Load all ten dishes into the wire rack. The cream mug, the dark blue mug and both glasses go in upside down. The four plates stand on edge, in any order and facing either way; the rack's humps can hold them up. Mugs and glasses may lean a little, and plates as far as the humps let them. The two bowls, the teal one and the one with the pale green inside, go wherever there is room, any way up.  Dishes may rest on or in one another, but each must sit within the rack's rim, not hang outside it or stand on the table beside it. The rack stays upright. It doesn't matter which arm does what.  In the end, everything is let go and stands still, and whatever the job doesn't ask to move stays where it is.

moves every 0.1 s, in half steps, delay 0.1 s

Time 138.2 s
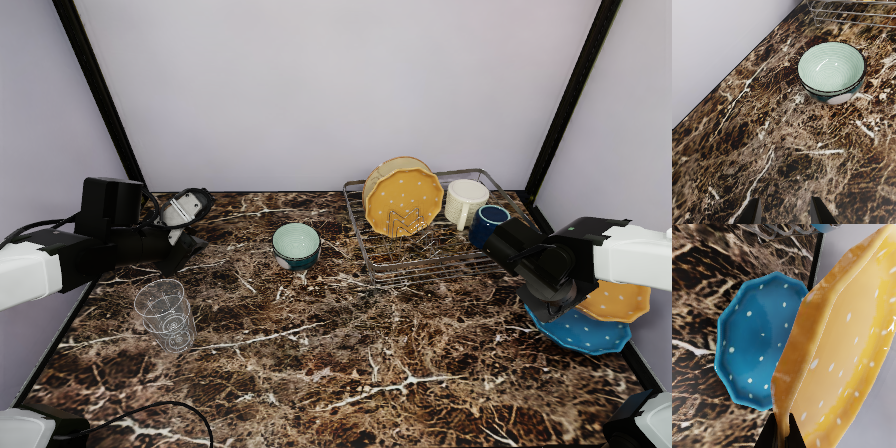C540 R601633359555571544571433518005 L436620380536558573570535438032

R448462491512526553496
R446462496513524555496
R442460497511524555496
R439458502511522555496
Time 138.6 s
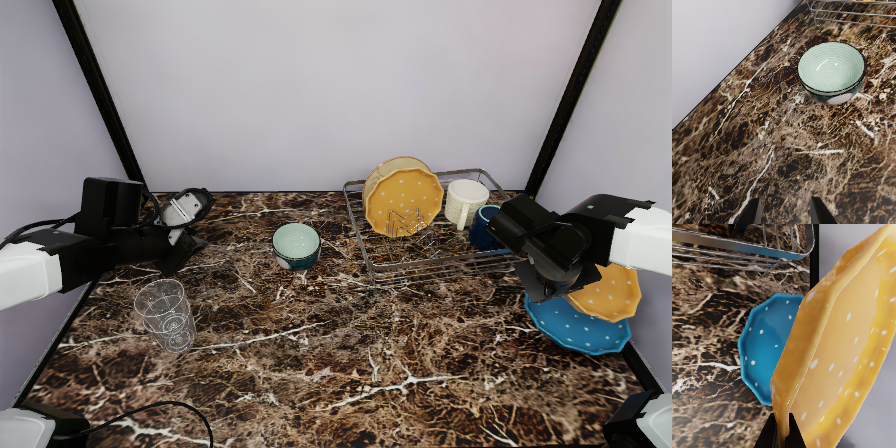C540 R595625361546575548586448499005 L436620380536558573570535438032

R436454504512522557496
R433454509512520557496
R432452511510520558496
R429450514510518558496
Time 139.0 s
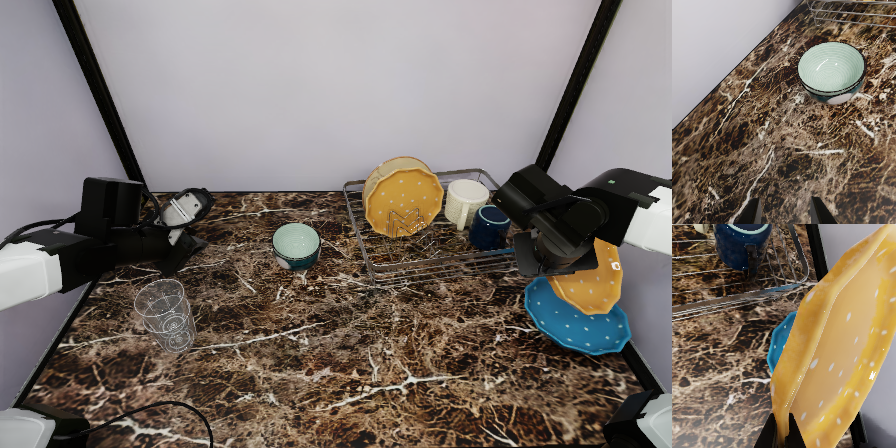C540 R589616364535577553594470481005 L436620380536558573570535438032

R426450519510516558496
R424452525510514558496
R421456528508512559496
R417454535509512561496
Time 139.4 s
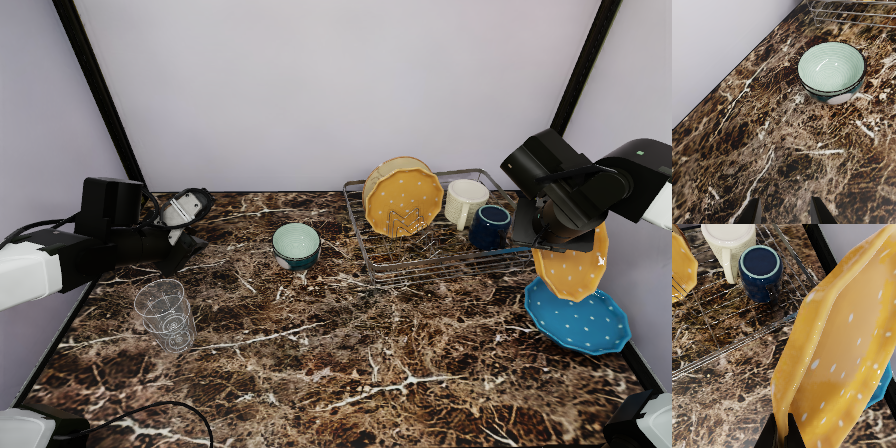C540 R583605368525577559594496466005 L436620380536558573570535438032

R413448541511510562496
R409444549514510563496
R407440554514508565496
R403438562517508566496
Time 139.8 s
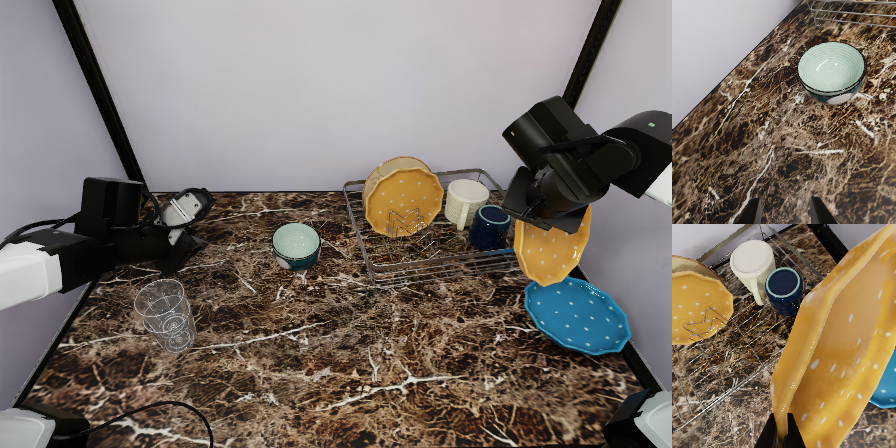C540 R577596373516575564588519456005 L436620380536558573570535438032

R401434569520508569496
R399432574520506569496
R398430578521506571496
R398430584521504573496
